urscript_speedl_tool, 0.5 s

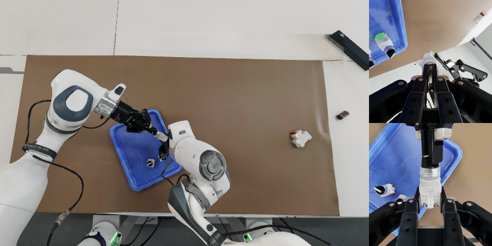R -68 700 42, -41 88 24, 51 0 86, 29. L -115 680 73, 74 52 -42, 67 -59 46, 7. Camera 870, 2 99 15, 100 -2 0

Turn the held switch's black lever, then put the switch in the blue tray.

speedl(in_tool([0.003, 0.002, -0.002, -0.02, 0.00, 0.00]), a=5) # right
rq_move(75) # right
speedl(in_tool([0.000, -0.001, 0.001, 0.00, 0.00, 0.00]), a=5) # left
rq_move(255) # left
